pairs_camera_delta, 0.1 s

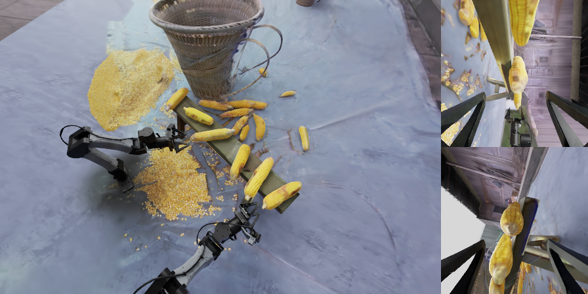R 152 268 835, 84 -47 25, 16 67 73, 98. L -184 -39 1036, 99 -12 10, 1 -55 -83, 98. Camera 1102, 0 -55 -84

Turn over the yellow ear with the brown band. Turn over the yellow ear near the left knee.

R: position x=+12 y=-7 z=-5 rotation rx=-0.2 ry=-0.1 rz=-0.1 | L: position x=+34 y=-8 z=-3 rotation rx=+0.4 ry=+0.9 rz=-0.2
